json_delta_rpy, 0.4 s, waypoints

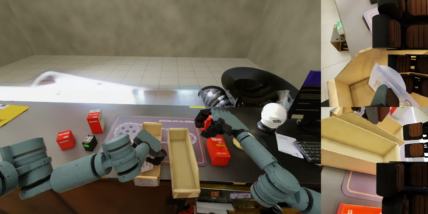R 462 -168 234, -2 53 -85, -99 10 9, 37, tips -72 -74 107, -78 -119 114, -57 -134 114, -14 -82 62, 5 -92 53. L 435 66 81, -28 48 -83, 96 13 -25, 4, tips -71 87 95, -66 100 99, -41 102 93, -12 83 62, 8 92 53. Base. Camera 53 -1 646, 81 0 -59, 0 -100 0

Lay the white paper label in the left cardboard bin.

{"right": {"position": {"x": 0.0, "y": 0.2, "z": 0.0}, "rotation": {"roll": 0.1, "pitch": 0.0, "yaw": 0.0}, "grip": 0.28, "thumb": {"thumb_x": 0.3, "thumb_y": -0.3, "thumb_z": -0.4}, "index": {"index_x": 0.3, "index_y": 0.6, "index_z": -0.2}, "middle": {"middle_x": 0.3, "middle_y": 0.7, "middle_z": -0.2}, "ring": {"ring_x": 0.0, "ring_y": 0.1, "ring_z": -0.3}, "little": {"little_x": 0.0, "little_y": 0.1, "little_z": -0.4}}, "left": {"position": {"x": 12.6, "y": 0.6, "z": -0.5}, "rotation": {"roll": 0.2, "pitch": -0.1, "yaw": -0.1}, "grip": 0.30, "thumb": {"thumb_x": -2.4, "thumb_y": -10.2, "thumb_z": 10.9}, "index": {"index_x": -10.0, "index_y": 25.6, "index_z": 13.1}, "middle": {"middle_x": -13.2, "middle_y": 37.8, "middle_z": 19.1}, "ring": {"ring_x": 0.0, "ring_y": -0.3, "ring_z": -0.6}, "little": {"little_x": 0.0, "little_y": 0.1, "little_z": 0.3}}}
